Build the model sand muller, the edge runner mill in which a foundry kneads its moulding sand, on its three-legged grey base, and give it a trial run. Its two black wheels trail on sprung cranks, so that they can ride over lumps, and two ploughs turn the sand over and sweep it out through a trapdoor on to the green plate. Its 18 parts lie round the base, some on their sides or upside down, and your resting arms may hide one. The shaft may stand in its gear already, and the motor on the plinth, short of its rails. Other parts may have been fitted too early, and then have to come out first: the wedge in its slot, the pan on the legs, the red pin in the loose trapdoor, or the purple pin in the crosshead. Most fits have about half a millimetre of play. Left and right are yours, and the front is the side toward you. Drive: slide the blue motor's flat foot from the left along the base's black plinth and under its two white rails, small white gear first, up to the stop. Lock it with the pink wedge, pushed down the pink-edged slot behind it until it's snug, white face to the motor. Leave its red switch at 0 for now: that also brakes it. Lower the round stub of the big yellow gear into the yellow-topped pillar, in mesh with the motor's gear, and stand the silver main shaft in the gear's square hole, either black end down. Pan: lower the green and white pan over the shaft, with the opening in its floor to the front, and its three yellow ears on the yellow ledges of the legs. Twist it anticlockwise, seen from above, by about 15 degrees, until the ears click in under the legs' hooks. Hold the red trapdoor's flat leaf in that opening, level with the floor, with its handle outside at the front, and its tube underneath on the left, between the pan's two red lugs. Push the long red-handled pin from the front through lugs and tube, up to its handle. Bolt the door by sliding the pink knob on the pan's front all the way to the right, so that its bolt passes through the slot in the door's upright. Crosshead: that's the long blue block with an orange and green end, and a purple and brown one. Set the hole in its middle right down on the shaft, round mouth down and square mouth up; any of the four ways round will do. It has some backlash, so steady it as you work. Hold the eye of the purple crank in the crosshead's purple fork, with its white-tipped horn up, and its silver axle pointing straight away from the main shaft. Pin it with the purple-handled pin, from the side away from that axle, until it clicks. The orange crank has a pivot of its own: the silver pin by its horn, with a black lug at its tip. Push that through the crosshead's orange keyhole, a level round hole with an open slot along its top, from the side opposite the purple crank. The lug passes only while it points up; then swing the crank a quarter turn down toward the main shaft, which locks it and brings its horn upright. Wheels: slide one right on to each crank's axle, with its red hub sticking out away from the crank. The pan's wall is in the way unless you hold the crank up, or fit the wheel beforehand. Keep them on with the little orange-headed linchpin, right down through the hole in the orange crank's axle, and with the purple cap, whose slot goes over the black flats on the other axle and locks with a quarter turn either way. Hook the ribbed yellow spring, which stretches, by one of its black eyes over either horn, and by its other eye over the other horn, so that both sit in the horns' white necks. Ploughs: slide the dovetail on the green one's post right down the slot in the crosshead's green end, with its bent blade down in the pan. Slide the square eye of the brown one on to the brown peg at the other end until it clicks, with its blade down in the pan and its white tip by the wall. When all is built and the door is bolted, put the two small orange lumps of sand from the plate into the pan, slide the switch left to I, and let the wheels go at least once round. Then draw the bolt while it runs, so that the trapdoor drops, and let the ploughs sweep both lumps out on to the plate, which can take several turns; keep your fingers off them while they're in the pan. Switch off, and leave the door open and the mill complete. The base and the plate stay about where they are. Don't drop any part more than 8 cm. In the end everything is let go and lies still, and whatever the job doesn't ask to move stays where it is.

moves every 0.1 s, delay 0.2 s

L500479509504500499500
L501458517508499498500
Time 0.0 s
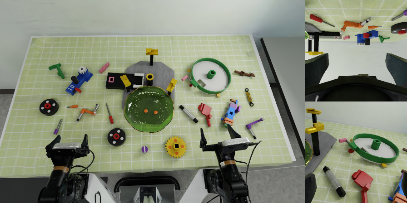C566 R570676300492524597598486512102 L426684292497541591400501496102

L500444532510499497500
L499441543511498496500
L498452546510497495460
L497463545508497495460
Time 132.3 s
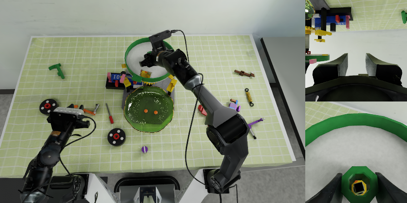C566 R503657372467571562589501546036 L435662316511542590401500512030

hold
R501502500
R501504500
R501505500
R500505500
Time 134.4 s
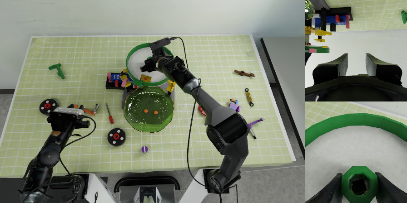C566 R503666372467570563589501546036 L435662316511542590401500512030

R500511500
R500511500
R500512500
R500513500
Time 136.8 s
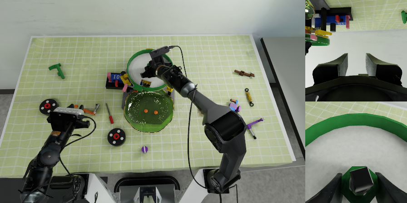C566 R503678373466569564589502545036 L435662316511542590401500512030

R501502499
hold
hold
R501500499500497500490
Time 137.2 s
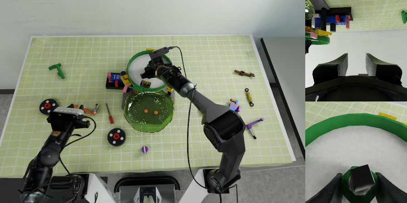C566 R503679373467570563589501545036 L435662316511542590401500512030

R501501499500494499490
R501501500500492499490
R501502500499492499490
R501502500499492499490
R501502500499491500490
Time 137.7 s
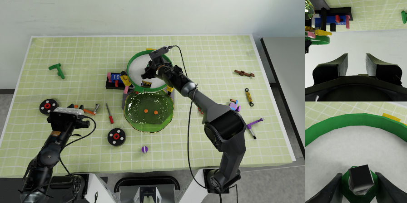C566 R503679373463570561586501551036 L435662316511542590401500512030

R501502499499491500490
R501502499500490499490
R501502500500491499490
R501502500499491499490
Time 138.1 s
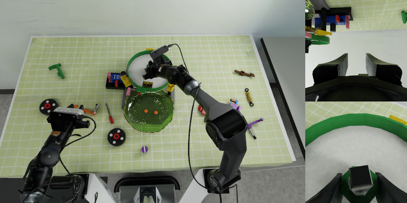C566 R503679372457570557581501559036 L435662316511542590401500512030

R501502500499491499490
R502502500499491499490
R502502500499493500490
R501502501499496500490
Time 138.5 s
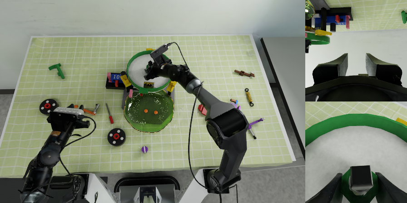C566 R503679372452570553575501566036 L435662316511542590401500512030

R501502500499497499490
R501502500
R501502500
R501501500
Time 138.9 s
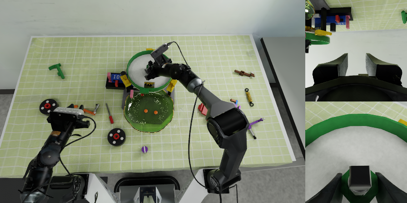C566 R503679372450570552573502568036 L435662316511542590401500512030

R501501500
R501501500
hold
hold
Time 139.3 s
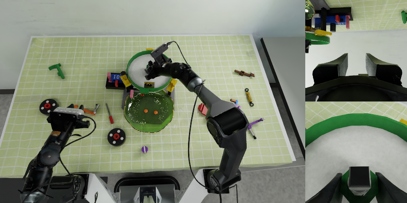C566 R503679372450570550572502569036 L435662316511542590401500512030

hold
hold
R500500500500500500490
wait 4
R500500500500500500517
R500500500500500500517
R500500500500501500513
R497503497498502502500
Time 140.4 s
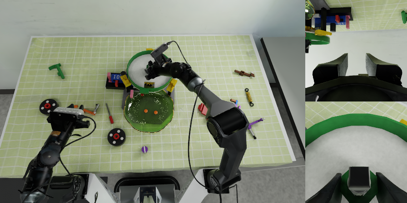C566 R503679373450570551571500570044 L435662316511542590401500512030

R496503496497502503500
R496503496497502502500
R496503496498502502500
R497503497
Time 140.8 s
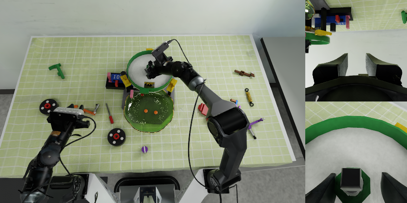C566 R504678373450570551571499570051 L435662316511542590401500512030

R499503498
hold
hold
hold
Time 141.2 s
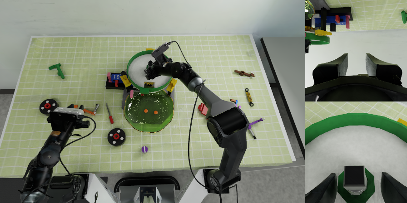C566 R503680373450570551573502569051 L435662316511542590401500512030

hold
R506490494
R512482488
R515468488503500500500
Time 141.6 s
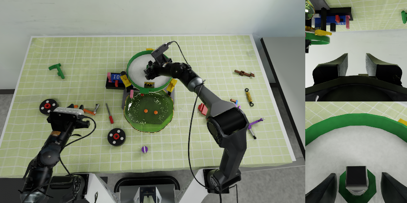C566 R503679372450570551573502569051 L435662316511542590401500512030

R516459490505500501500
R524453496508504500500
R533451501511507499500
R542467504508511498500
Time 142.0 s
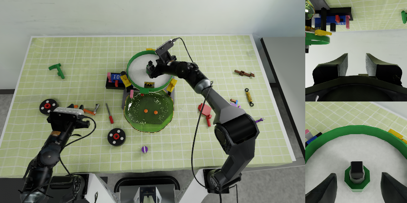C566 R507667369449566555573500568051 L435662316511542590401500512030

R547483506506513497500
R549494507504514496500
R537499506503511496500
R537500504503511496488
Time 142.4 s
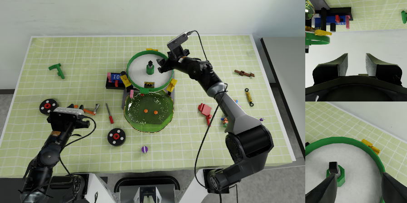C566 R519656370456561566580492560051 L435662316511542590401500512031

R541501503503512496488
R547501502503513496494
R538500503503511497500
R538501501503510497500
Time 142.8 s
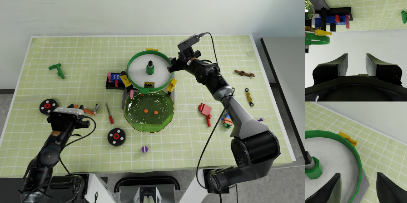C566 R531656371467560573586487549040 L435662316511542590401500512030

R540502498503511497500
R546503497504512496500
R537501498503510497500
R537502496503509497500
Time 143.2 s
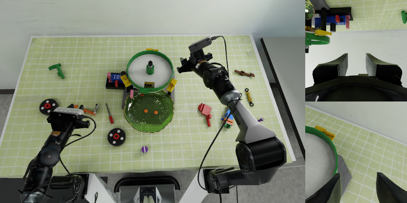C566 R544656371478559578591482538040 L435662316511542590401500512030

R539503493504509497500
R544505491504511497500
R535503493503509498500
R533504490503508498500
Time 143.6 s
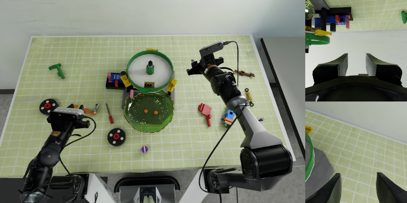C566 R556658369489556582593478528040 L435662316511542590401500512031

R535506486503507497500
R539509482504508497500
R530507487503506498500
R526510483502505499500
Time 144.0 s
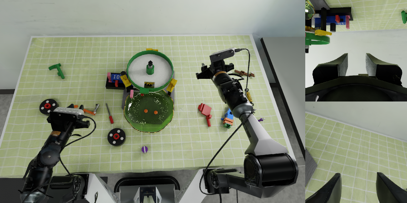C566 R568659365498554584595475518040 L435662316511542590401500512030

R525513479501504499500
R528517473501505499500
R522514480501504500500
R516517478500502501500
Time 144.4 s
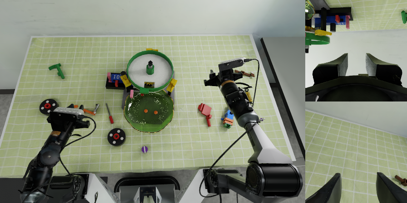C566 R577663359503552585596473512040 L435662316511542590401500512030

R512520475498501502500
R512525470497501502500
R510520477497501502500
R506521476496500503500
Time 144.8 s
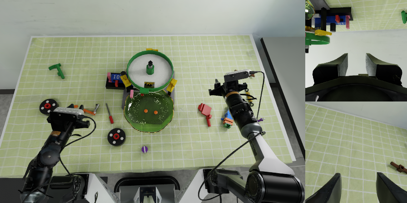C566 R583669350505553585596475510040 L435662316511542590401500512031

R502523474495500505500
R501529469493500506500
R501523476494500505500
R499524476494500505500
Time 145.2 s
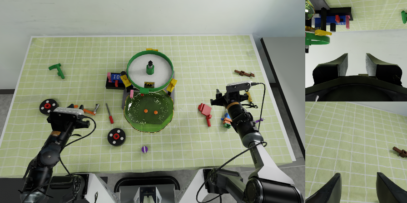C566 R585676342504556583597478510040 L435662316511542590401500512030

R497526474493500505500
R496531470491500506500
R498525476493500505500
R496525476492500505500
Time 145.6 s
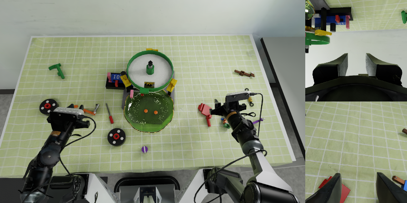C566 R584684333500562578598485512040 L435662316511542590401500512030

R495527474491501505500
R494530471489501506500
R496525476491501505500
R496522480491501505500
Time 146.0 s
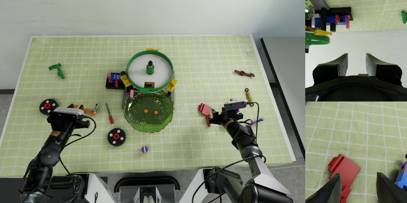C566 R582693324495569572599492514040 L435662316511542590401500512031

R497520484492501504500
R498519485492502504500
R498519487492502503500
R499517488493502503500
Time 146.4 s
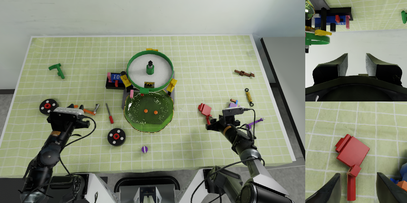C566 R580699318492574567599498514040 L435662316511542590401500512030

R500515490493501502500
R500514491494501502500
R500513491494501502500
R500513491494501502500
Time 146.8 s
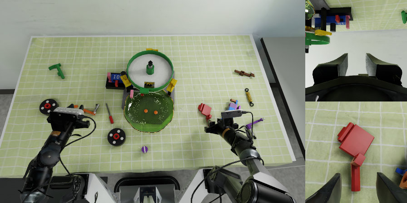C566 R579702315490577563599501513040 L435662316511542590401500512030

R500512491495501501500
R501511493495501501500
R501508495496501501500
R502506497497502500500
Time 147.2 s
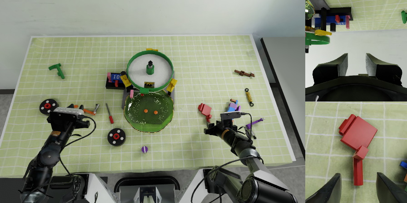C566 R578704313489579560599503513040 L435662316511542590401500512031

R502505497
R503505497
R504506497
R503505498
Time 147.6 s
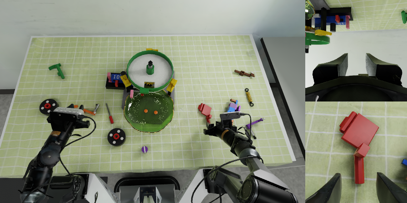C566 R578705313489580559599504513040 L435662316511542590401500512030

R502504498
R501502499
hold
hold
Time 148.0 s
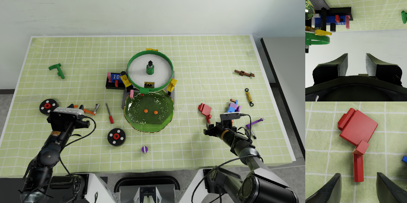C566 R579706312489581558599504512040 L435662316511542590401500512030

hold
hold
R500502502
R499504504500499500500
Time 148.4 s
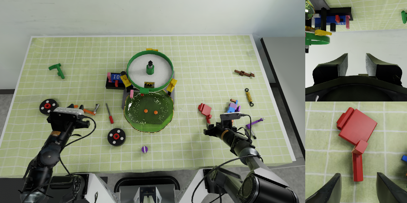C566 R579706312490581558599504511040 L435662316511542590401500512031

R499506505
R499506506
R500506506501499500500
R500504504
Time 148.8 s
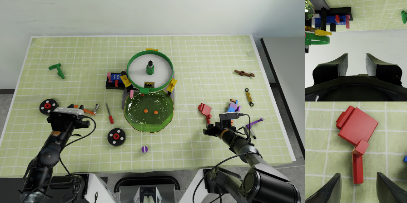C566 R579708313490581557599504512040 L435662316511542590401500512031

R499501502
R498499502
R497498502
R497498502
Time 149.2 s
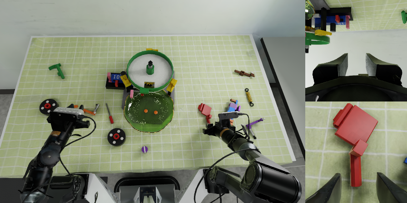C566 R579710313491582557599503512040 L435662316511542590401500512031

R497498502
R498498502
R499499501
hold
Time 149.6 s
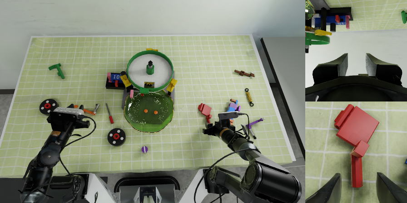C566 R579710314490581557599503513040 L435662316511542590401500512031

hold
R500502502
R500505503
R499505504
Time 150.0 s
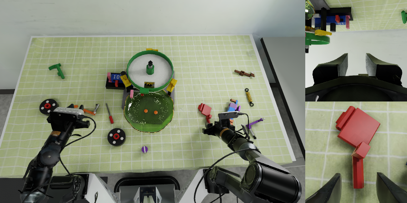C566 R578709314489581558599504513040 L435662316511542590401500512031

R499505505
R498505505
R498504504
R498504505
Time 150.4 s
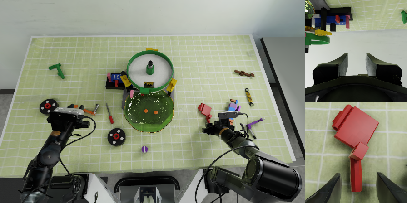C566 R579711315490581558599504512040 L435662316511542590401500512031

R498505506
R498505506
R499502505
R499500504
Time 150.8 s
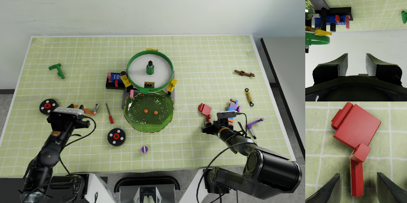C566 R578713316490581557599504512040 L435662316511542590401500512031

R499499503
R499498503
R499498502
R499498502
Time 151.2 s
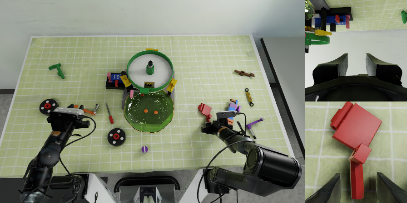C566 R578714316490581557599504512040 L435662316511542590401500512031

R499498502
R500499502
R500499502
R500498502
R500499502
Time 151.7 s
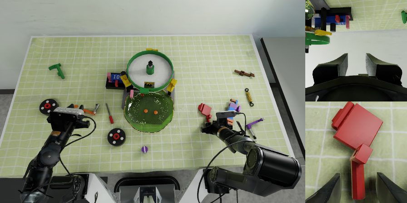C566 R578714316490581557599504512040 L435662316511542590401500512031

hold
R501499501500499500460
R500500500500500500460
R500500500500500500475
R500500499500500500486
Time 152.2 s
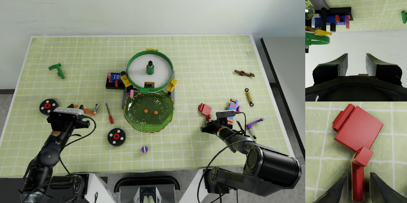C566 R578714317489581557599504513020 L435662316511542590401500512031

R501500499500500500486
R500501499500500500486
hold
hold
hold
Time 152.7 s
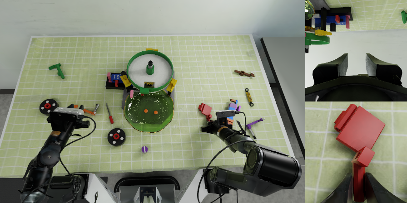C566 R578714317489581558599504513015 L435662316511542590401500512031

hold
R500493499 L506497500500505506500
R501485499 L513494500501511512500
R502479500 L518492501501515516500
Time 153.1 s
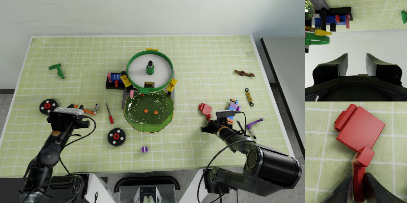C566 R578713317489581558599504514015 L435662316511542590401500512031

R504476502 L521491501502517518500
R505483502 L521494500501518519500
R506491502 L520497500500518520500
R506495502501501497490 L519501500499517520500
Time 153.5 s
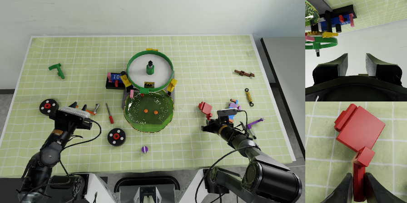C566 R576708317487581557599506514015 L439659316517542589405483526031

R507496504502501497490 L518503500499517520500
R507496504502501497490 L517506500498516520500
R507496504501501497490 L517508500498516520500
R505497503 L516510500498516520510
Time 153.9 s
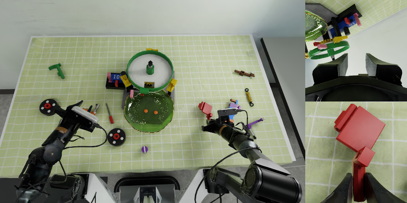C566 R576707316486581557599506515015 L445658316523547585417464542031

R504497502 L514512500497516520510
L513513500497516520505
L513514500497516520500
L512515500497516520500
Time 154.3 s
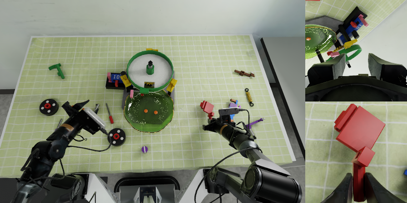C566 R578706317489581558599504513015 L449661316527554580436448556040

L511516500497516520500
L510517500497516520500
L510517500497515520500
L509518500497515521500
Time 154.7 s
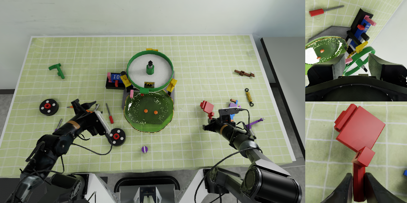C566 R578706317489581558599504514015 L453666316527562573459439567040

L508518500497515521500
L506519500497515520500
L506519499497515519500
L506519499497515520500
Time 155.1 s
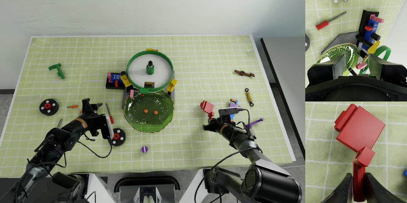C566 R578706317489581558599504514015 L455672316525571566486435574040

L506519499497515520500
L504519500497515520500
L503520500497515520500
L503520500497516521500
